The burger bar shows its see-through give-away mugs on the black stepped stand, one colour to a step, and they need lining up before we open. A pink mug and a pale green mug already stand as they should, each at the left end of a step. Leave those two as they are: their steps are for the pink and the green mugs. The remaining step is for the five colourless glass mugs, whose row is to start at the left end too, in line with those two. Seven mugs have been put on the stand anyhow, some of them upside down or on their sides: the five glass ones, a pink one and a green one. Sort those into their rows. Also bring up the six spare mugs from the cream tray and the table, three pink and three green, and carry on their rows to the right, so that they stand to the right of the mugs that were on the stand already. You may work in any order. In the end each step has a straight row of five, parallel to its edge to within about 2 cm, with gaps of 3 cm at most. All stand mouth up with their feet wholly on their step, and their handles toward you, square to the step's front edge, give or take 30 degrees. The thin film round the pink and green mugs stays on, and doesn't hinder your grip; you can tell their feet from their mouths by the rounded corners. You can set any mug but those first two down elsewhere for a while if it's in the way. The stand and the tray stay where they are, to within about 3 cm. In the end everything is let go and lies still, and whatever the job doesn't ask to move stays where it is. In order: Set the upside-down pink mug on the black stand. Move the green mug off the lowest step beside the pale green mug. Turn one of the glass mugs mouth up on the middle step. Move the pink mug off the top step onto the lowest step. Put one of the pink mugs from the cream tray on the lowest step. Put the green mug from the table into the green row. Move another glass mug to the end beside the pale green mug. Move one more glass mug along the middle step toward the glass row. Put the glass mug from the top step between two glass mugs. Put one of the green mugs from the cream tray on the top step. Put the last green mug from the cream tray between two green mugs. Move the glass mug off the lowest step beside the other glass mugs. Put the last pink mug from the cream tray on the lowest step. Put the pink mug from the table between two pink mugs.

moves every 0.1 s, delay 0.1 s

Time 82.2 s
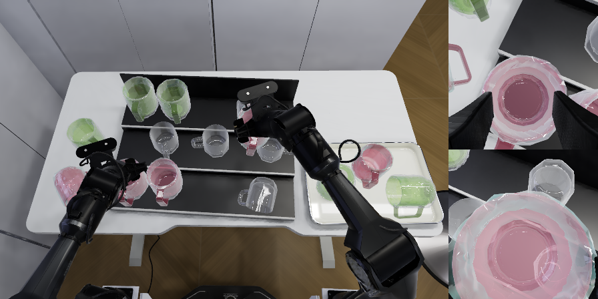C563 R511663351480581555594499535086 L429685331480585548593502536049

R469508473497495499490 L479496524502484500500
R469510473497495498490 L479496523502485501500
R469512474498495498490 L479496523502485501500
R470517476498495497490 L479496522503485501500
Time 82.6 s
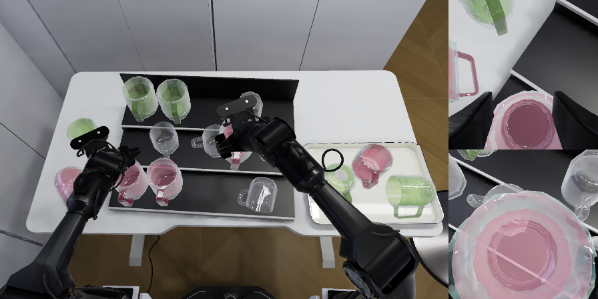C563 R498665341476583551591500542086 L422687340470585543585503553049

R470521478498495497490 L479496522503486501500
R469525482499496498490 L481496520502487501500
R469530485499496498490 L482496518502489501500
R470534488499496497490 L484496515502490501500
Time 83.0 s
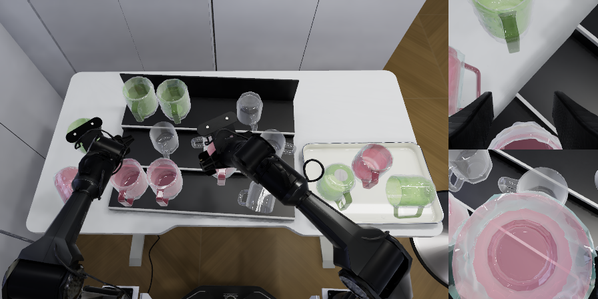C563 R489671334475584548588499547086 L416688347464585539576503565049

R471536489499496497490 L485495514502491501500
R474537491499496497490 L487495512502493501500
R476537492499497498490 L488495511502494501500
R480533494499497498490 L490494510502495501500
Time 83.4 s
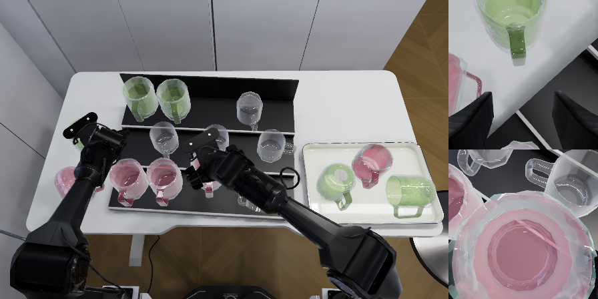C563 R482680331475585546586498551086 L413690350461585536571502571049

R483530496499498498490 L491494509502495501500
R487526497 L492494508502496501500
R489524497500498498490 L492494507502496501500
R491521498 L493494507502497501500
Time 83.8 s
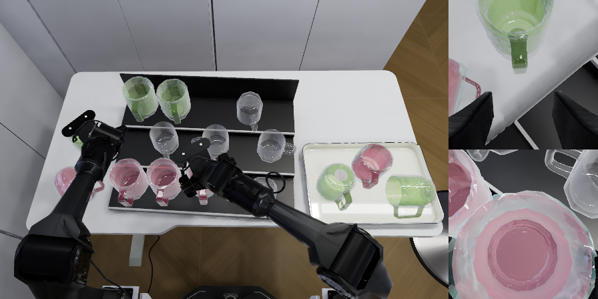C563 R477689329475586544585498553086 L410691353459585535567502574049

R492519498 L493494506502497501500
R494517499 L493494506502497501500
R495515499 L494494506
R495514499 L494494506
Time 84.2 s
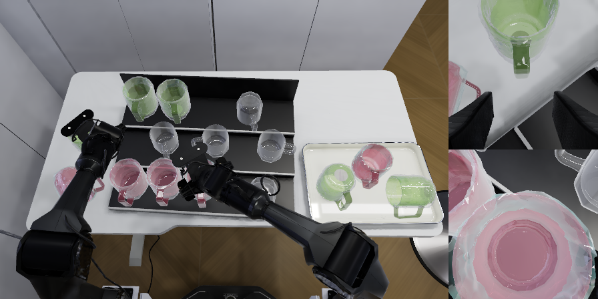C563 R476693328475587543584498553086 L409692354458585533565502576049

R495514499 L494494506502498501500
R496515499 L494494507
R497515499 L495494508
R497513500 L496493507
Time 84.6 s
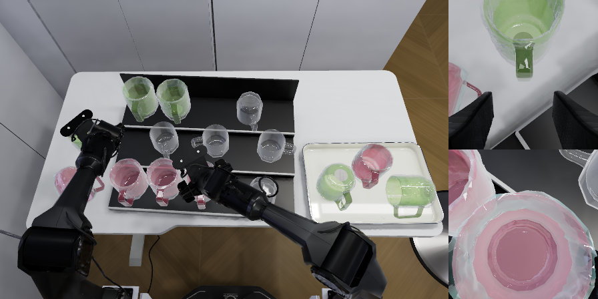C563 R476696328475586543585498553086 L408693354458585532564503577049

R497509500 L497491507
R497507500 L498490506
R497506500 L498490506
R497507500 L499491506
R497506500 L499491506
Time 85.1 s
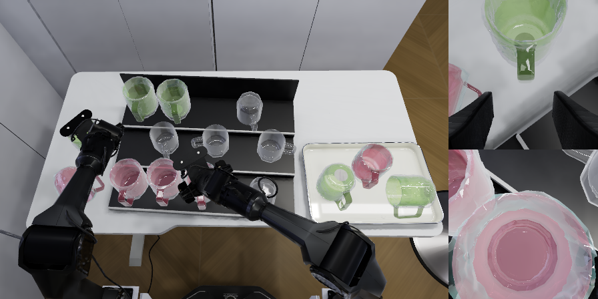C563 R476697328475587543584498553086 L407693355457585532563503577049

R497505499 L499492505
R498503499 L499494503
L499497501
hold
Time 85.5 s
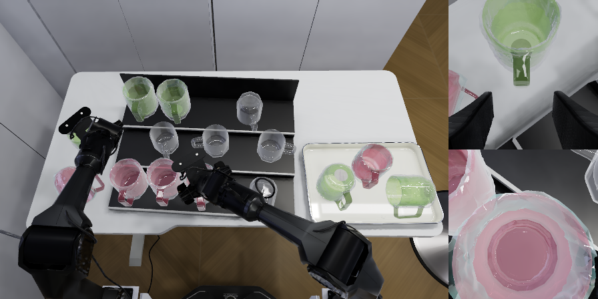C563 R475698328476587543584497554086 L407692356457584534564502577049

hold
hold
R500500500500499500515 L495508504500499500500
R500500500500499500515 L489517508500498500500
R500500500500500500512 L485525511500497500500
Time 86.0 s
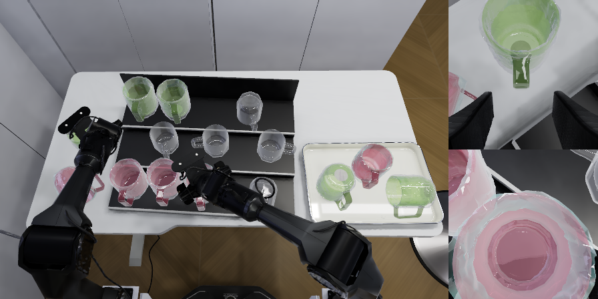C563 R475698328475587544584497554093 L406692357457583534563501577049

R501500499 L484530511499497500500
R503495497 L486528509499497500500
R505490495 L488525507499497500500
R509479489 L492519504499498500488
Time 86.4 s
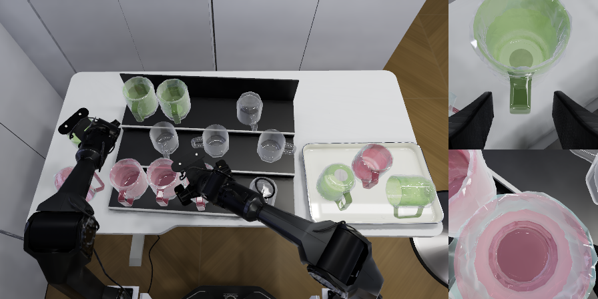C563 R475698328475586544584497554099 L401700362455583533561501579049

R513469485499499499500 L494514501498499499488
R519465488495494500500 L497510499498499499460
R522465493491488500500 L498508498498499500462
R525468503490484503500 L501506498499500499477
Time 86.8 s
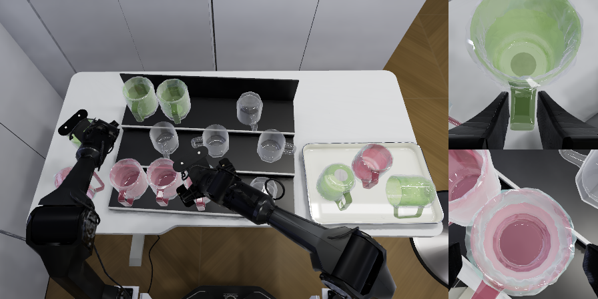C563 R479687325472587540581499559099 L399702362455583533560501580021

R527472511490483505500 L501505498499500499480
R527479517494483508500 L501500498499500500480
R528483519496483510500 L501494498498500500480
R525489518501483513500 L501482498
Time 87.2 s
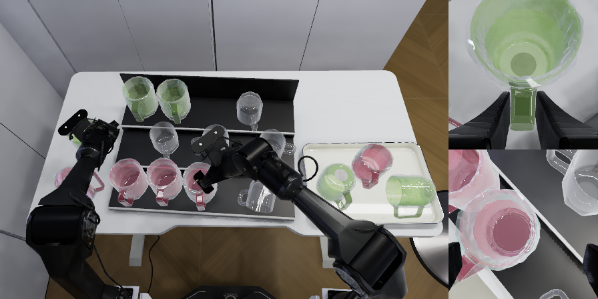C563 R488680331459587527569510572099 L399702363455583533560501580021

R523493516503484515500 L501471498
R520495514507487517500 L501468497
R517495515511490518500 L501467496
R514493515513494516500 L500477496
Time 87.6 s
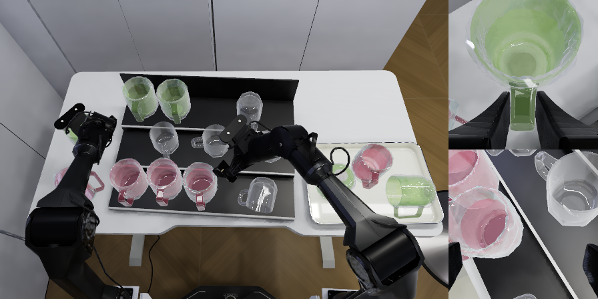C563 R497679336442578524555516582099 L399695363455584531560503580021

R512492514513497514500 L500486497
R510492512512499511500 L500492497
R509493510511500510500 L501494498
R507494508510501508500 L501494498
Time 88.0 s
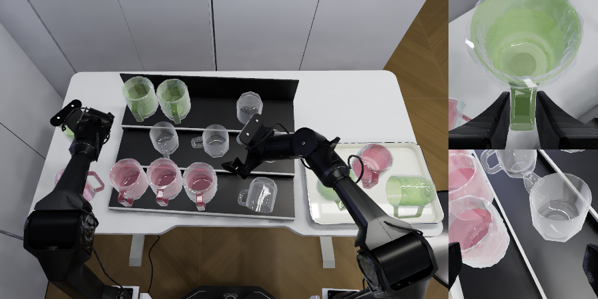C563 R500678340433567531551512585099 L399693362455584531560503580021

R506494507509502507500 L501494499
R507494506508503505500 L501496500
R507495506508503505500 L500498500
R508496506507503504500
